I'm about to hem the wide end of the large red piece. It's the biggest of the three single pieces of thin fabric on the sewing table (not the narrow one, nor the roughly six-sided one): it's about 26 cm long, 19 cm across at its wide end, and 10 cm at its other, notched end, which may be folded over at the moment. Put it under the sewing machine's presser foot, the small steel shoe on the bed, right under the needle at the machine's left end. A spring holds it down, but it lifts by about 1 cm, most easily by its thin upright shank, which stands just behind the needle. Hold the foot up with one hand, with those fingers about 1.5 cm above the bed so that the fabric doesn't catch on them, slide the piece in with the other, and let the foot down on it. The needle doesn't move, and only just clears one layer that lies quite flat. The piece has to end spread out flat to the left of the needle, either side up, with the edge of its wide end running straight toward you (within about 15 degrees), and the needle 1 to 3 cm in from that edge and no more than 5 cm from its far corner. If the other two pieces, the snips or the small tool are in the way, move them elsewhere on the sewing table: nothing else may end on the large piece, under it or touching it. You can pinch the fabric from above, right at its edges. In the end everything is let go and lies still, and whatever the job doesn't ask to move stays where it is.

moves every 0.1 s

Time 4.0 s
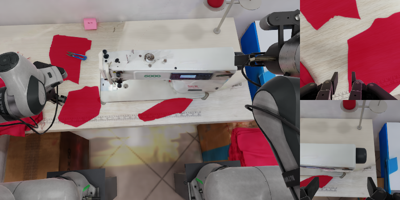C572 R577637325497589546600499507090e575587175 L408718315500600500596500473029e424560248

L501501503
hold
hold
hold
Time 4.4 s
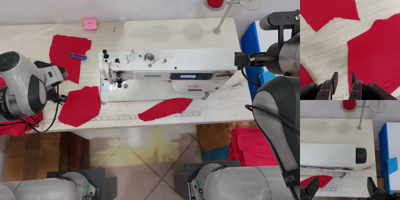C572 R577637325497589546600499507090e575587175 L408718316501600500596500472029e424560249

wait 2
L500506500
L500512500
L500516499
L500516499
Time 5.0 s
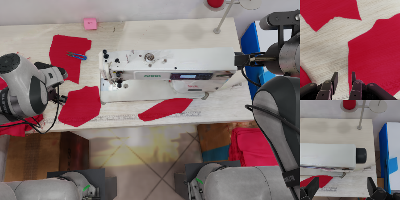C572 R577637325497589546600499507090e575587175 L408721316501600501596500473029e424561251

L500514499
L501512500
L502511501
L503511502
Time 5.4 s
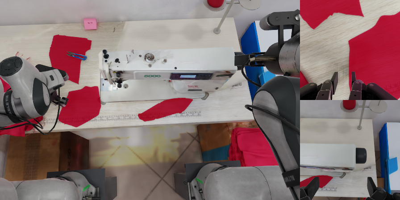C572 R577637325497589546600499507090e575587175 L407724316500600500596500473029e424562256

L503511502
L503509501
L502506501499501500470
L502503501499500500470
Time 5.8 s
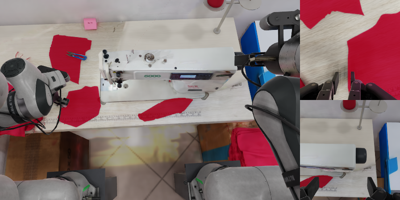C572 R577637325497589546600499507090e575587175 L407727316500600500596500472021e424564259

L502501501500500500474
L503500501500500500483
L503500500500500500492
L502500500500500500493
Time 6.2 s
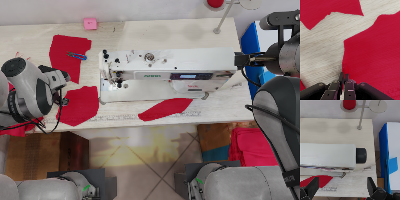C572 R577637325497589546600499507090e575587175 L408727316500600500596500472006e424564259

L502500500500500500493
L500500500500500500493
hold
hold
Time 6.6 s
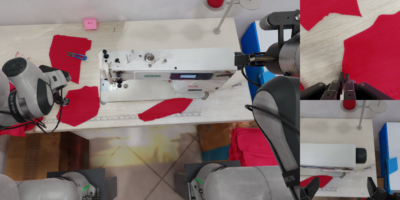C572 R577637325497589546600499507090e575587175 L408727316500600500596500472006e424564259

hold
hold
hold
hold
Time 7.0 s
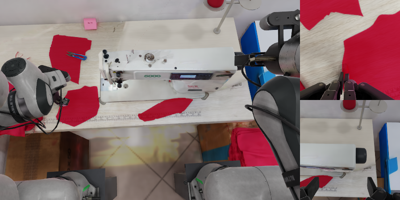C572 R577637325497589546600499507090e575587175 L408727316500600500596500472006e424564259

hold
hold
L500488500
L500477500
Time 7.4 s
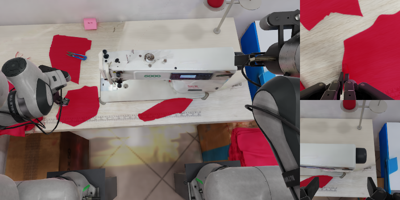C572 R577637325497589546600499507090e575587175 L408726316500600500596500472006e424563258

L499463501
L498452500
L498443501
L497438500
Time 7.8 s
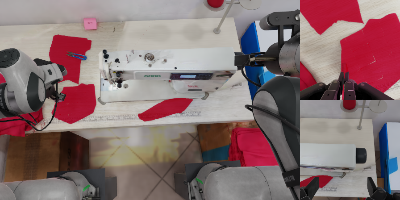C572 R577637325497589546600499507090e575587175 L406716318499600500596501472006e424560248

L496436500
L494435501
L491437504501500500494
L489440508502501500494
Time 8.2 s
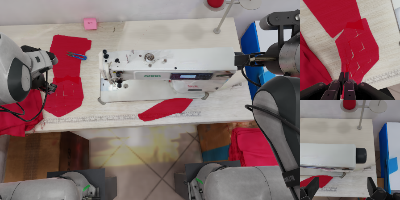C572 R577637325497589546600499507090e575587175 L404698321499600501596501472006e425558232

L486444513504502500494
L484448517505503500494
L482451521505505500500
L481453523505506500500
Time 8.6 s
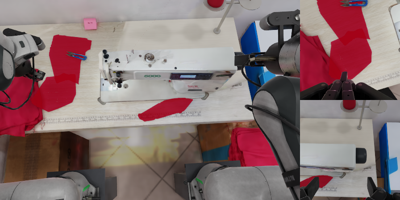C572 R577637325497589546600499507090e575587175 L399683329497600508596505471000e426558224

L487467515503505500500
L493480506501504499500
L499492498499504499500
L501496495498503499500
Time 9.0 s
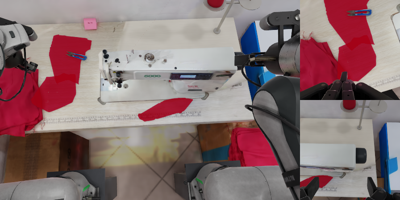C572 R577637325497589546600499507090e575587175 L396677333496599511595507470000e426558222

L501497494498503499500
L502497495498503498500
L501497496499503499500
L502497498
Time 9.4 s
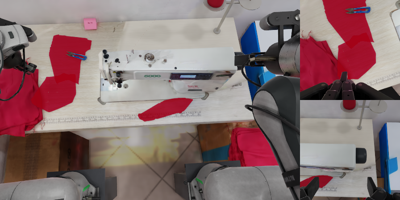C572 R577637325497589546600499507090e575587175 L395677331497599510594506468000e426558222

L503497499
L504498500
L504499500
L503501500
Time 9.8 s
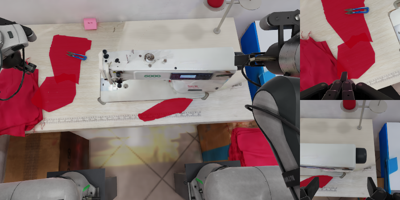C572 R577637325497589546600499507090e575587175 L396676331497599510594506467000e426558221

L501501500
hold
hold
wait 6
L495514505499500499514
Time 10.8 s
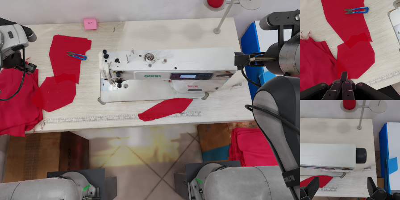C572 R577637325497589546600499507090e575587175 L396677331497599510594506467001e425558222

L490527509498501498510
L487532512497501499507
L483540517497502499508
L482544521496503500510
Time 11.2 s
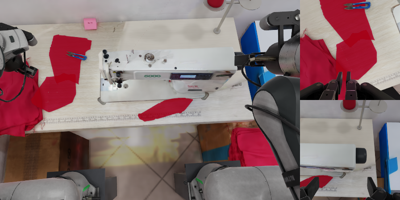C572 R577637325497589546600499507090e575587175 L393685331500600507594503466016e424558229

L483539522497503500507
L482541522497503500510
L482543522497503500510
L484538520497502500510
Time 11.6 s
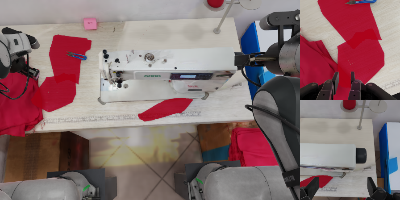C572 R577637325497589546600499507090e575587175 L390696334501600503593500464028e422559243

L484539520497502501500
L484538519498502501500
L485537518
L487529515
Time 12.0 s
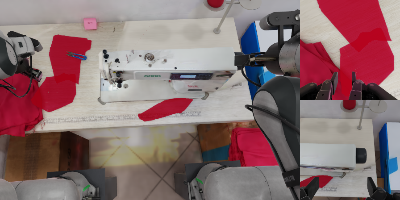C572 R577637325497589546600499507090e575587175 L387706337501600501593499463030e421562254

L489525513
L490521511500501501500
L491519510
L492518510
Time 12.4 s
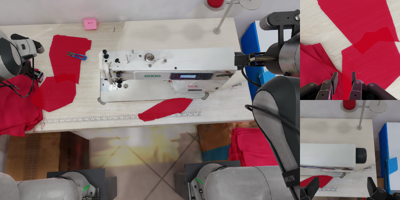C572 R577637325497589546600499507090e575587175 L385711339501600500593499463030e421565261

L493517509
L493516509
L494515508
L494514508
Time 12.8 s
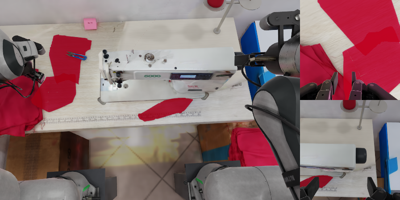C572 R577637325497589546600499507090e575587175 L384715339500600500593499463030e420566264

L495513508500501500500
L496510508
L496508508
L497506507
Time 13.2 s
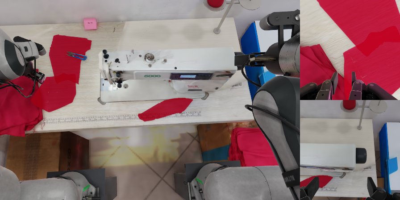C572 R577637325497589546600499507090e575587175 L384717340500600499593499463030e420567266

L497505506
L497504506
L497504506
L497504505
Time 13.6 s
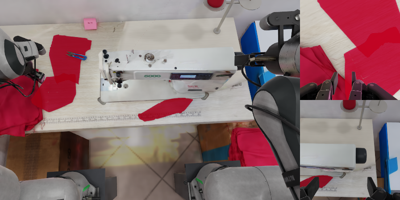C572 R577637325497589546600499507090e575587175 L383717340501600499593499462030e420568266

L498504504
L499503502
hold
hold
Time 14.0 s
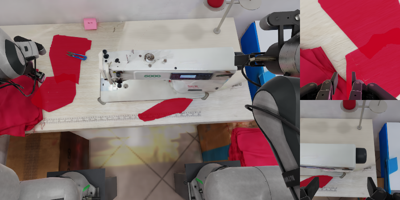C572 R577637325497589546600499507090e575587175 L383718341500600499593499462030e419568268

hold
L500498500
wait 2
L501498499
L501499499
L501499499
L501499499
L501499499
L501499499
L501499499
L501499499
L501499499
L501499499
L499504495
L497509491
L497510491
L496512491
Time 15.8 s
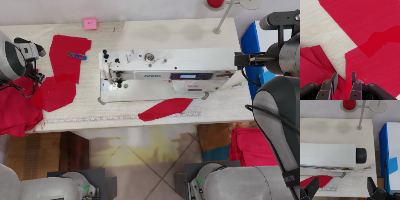C572 R577637325497589546600499507090e575587175 L383719340501600499593499463030e419569268

L496513493
L496514495
L497513496
L497514498
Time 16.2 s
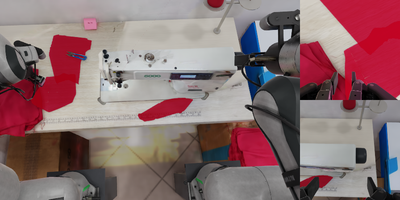C572 R577637325497589546600499507090e575587175 L382721338501600500593499463030e419569268

L497515499
L497516500
L498515500
L498512500500500501470
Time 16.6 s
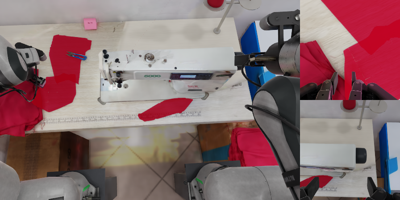C572 R577637325497589546600499507090e575587175 L382723337501600500593499463028e418570270

L498509501500500501470
L498507501500500501473
L498507501500500501483
L498507501500500501491
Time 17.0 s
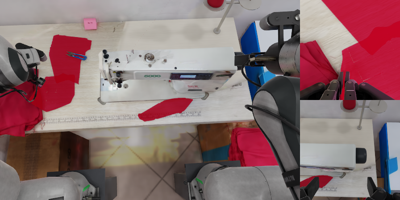C572 R577637325497589546600499507090e575587175 L382724337500600500593500463008e418570270

L499506501500500500491
L499505501500500500491
L499502501
hold
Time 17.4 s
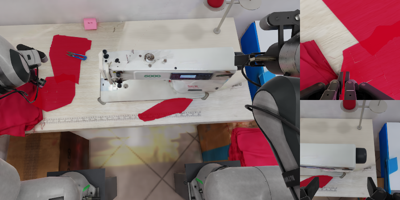C572 R577637325497589546600499507090e575587175 L382726337500600500593500463008e418571272

L499499502
L499499502
hold
hold
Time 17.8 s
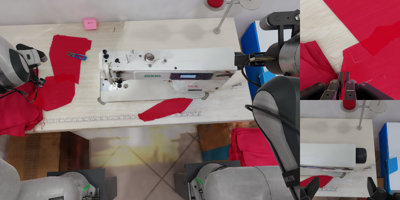C572 R577637325497589546600499507090e575587175 L382725338500600500593500463008e418571272

hold
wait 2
L496494502
L492488505
L486485511501500500491
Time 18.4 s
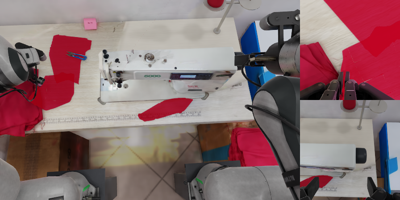C572 R577637325497589546600499507090e575587175 L380724339500600501593501463008e417571272

L481484516502501499491
L476486522503501499491
L473489527503500499491
L472493531504500498491
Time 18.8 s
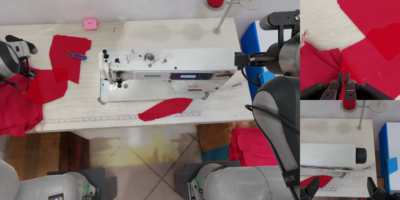C572 R577637325497589546600499507090e575587175 L373720346500600506593502462008e415572272

L472497534504500498491
L471500537504500498491
L471502538504500498491
L472503540505500498491
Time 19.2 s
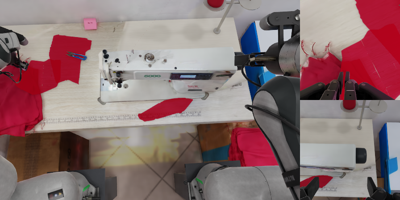C572 R577637325497589546600499507090e575587175 L364719357501599512593503463008e411575276

L473503542505501498491
L481503530503501499491
L482503532504500499491
L482503535505500498491
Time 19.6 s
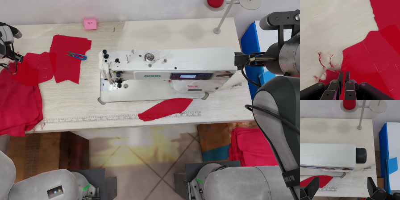C572 R577637325497589546600499507090e575587175 L357719367502599517593505463008e406580280

L486502528504500498491
L482503531505500498491
L480503535506500498491
L484502529504500499491
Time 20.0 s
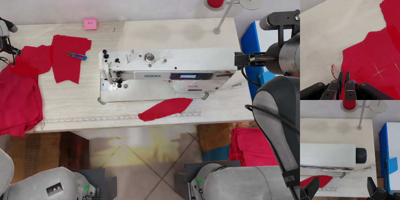C572 R577637325497589546600499507090e575587175 L353720374503597522593506463008e403584282

L482503533505501499491
L481503537506501499491
L480504541506500498491
L478505541506500498491
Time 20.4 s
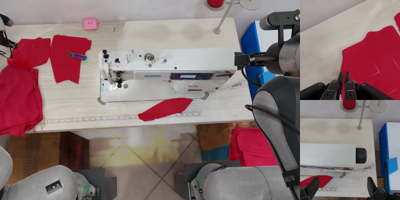C572 R577637325497589546600499507090e575587175 L347720385504596529593508464008e398591286

L484505531504500498491
L486506529503501499491
L489505526503501499491
L490504525503501499491
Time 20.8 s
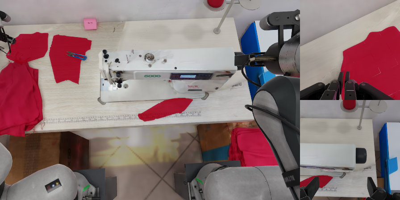C572 R577637325497589546600499507090e575587175 L343722393504594533593509464008e394597289

L493503519
L494503516
L494502514501500499491
L495501513
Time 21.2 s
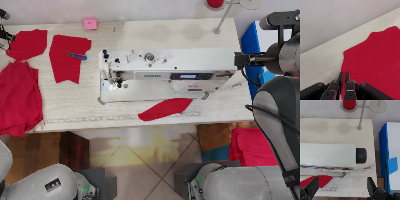C572 R577637325497589546600499507090e575587175 L341723398504593535593509464008e393601290

L495501512
L496501512501500499491
L496501512
L496501511
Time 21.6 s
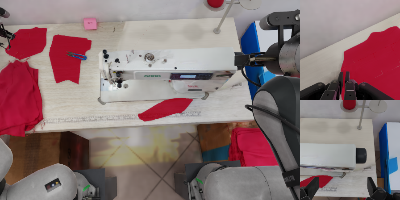C572 R577637325497589546600499507090e575587175 L339724401505593537593510464008e392604291

L497500508
L498499506
L499499503
L500499502
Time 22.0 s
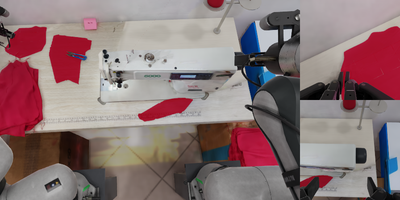C572 R577637325497589546600499507090e575587175 L339724402505593537593510464008e392605292

hold
hold
hold
hold
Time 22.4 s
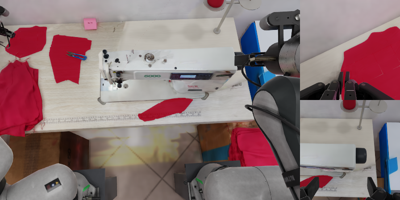C572 R577637325497589546600499507090e575587175 L339724403506593537593509463008e392606292

hold
hold
hold
L499499499500499500514
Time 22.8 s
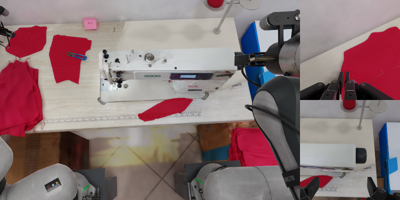C572 R577637325497589546600499507090e575587175 L339724403506593537593508464008e391606292

L499498498500499500509
L502492496500498500513
L504485494500496500505
L514478489498491500506
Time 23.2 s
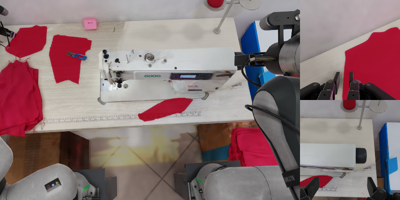C572 R577637325497589546600499507090e575587175 L339723403506593537594508467022e392605292

L523472483497486499500
L536472477494482498506
L544474472493479498505
L536480473494484499500
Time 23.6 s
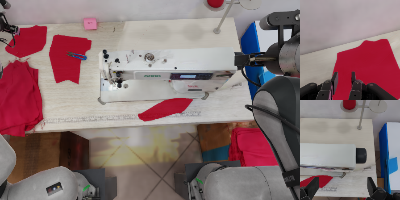C572 R577637325497589546600499507090e575587175 L348717401503594533599502483029e399598292

L536482470493483499505
L536483468493481498505
L528486471494484499500
L534485470493483498500
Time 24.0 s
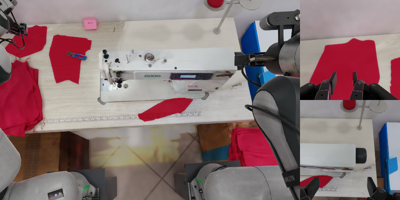C572 R577637325497589546600499507090e575587175 L358714397501596528600499500034e407591291

L537484469492480498500
L531486472493484498500
L534486473494482498506
L537488472494480498506
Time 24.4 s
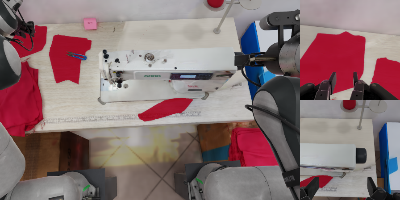C572 R577637325497589546600499507090e575587175 L367712393499598522598496519038e415587289

L540492472493477498505
L543494473493475498500
L544496475494474497500
L542497476494474498500
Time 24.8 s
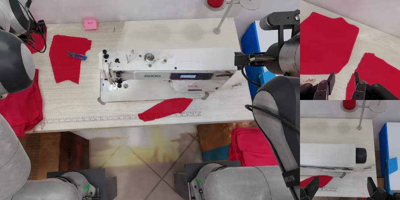C572 R577637325497589546600499507090e575587175 L380712389498599515590495544040e423584288

L541497476494474498500
L540496476494474498500
L540496476494473497500
L539496477494473497500
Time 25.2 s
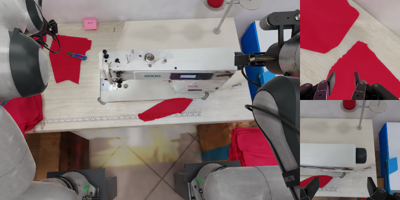C572 R577637325497589546600499507090e575587175 L393713386498600508574496567040e430583288

L539496477494474498500
L539496478494474498500
L539498480496475498500
L535499482497477498500
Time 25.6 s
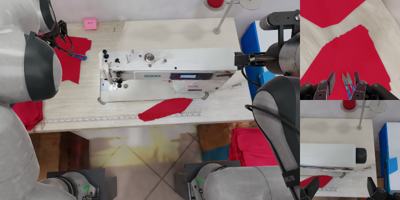C572 R577637325497589546600499507090e575587175 L404714383499600501554500584040e436583287

L530500484498481498500
L524501485499484498500
L520501488500487499500
L517501489501489499500
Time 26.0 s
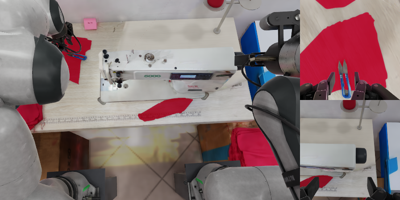C572 R577637325497589546600499507090e575587175 L412716381499600499540501592040e439583286

L514500491501491499500
L512500492501492499500
L511501493502493499500
L511501493502494499500
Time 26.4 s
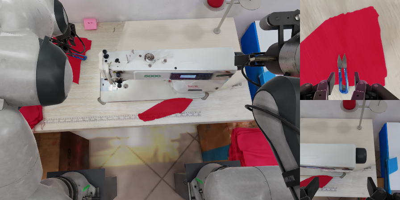C572 R577637325497589546600499507090e575587175 L415717380500600498532502595040e440583286

L511502494502494499500
L508501495502495500500
L505500496502497500500
L502500496
